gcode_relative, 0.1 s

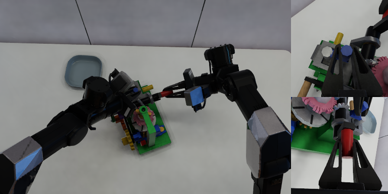R 385 -54 162, -5 91 -42, 75 31 59, 16. L 388 43 157, 60 -63 -50, -72 -69 0, 15. Camera 71 4 894, 38 1 -93, 3 -100 0

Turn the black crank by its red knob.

T1 G91 G1 X8.3 Y3.5 Z-6.5 A-0.1 B0.2 C0.0 S0.4
T2 G91 G1 X0.0 Y0.0 Z0.0 A0.0 B0.0 C0.0 S10.3
